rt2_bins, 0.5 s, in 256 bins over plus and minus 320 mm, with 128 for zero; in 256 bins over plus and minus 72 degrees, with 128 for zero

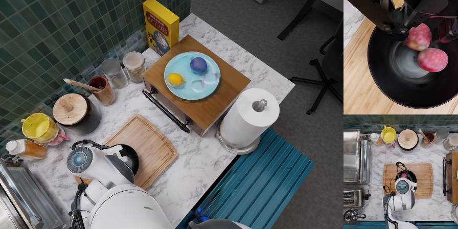R 444 43 57, 0 0 -100, 87 50 0, 46. Camera 226 -72 943, 25 -25 -93, -72 -69 0

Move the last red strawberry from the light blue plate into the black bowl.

0 128 128 128 128 128 128 74
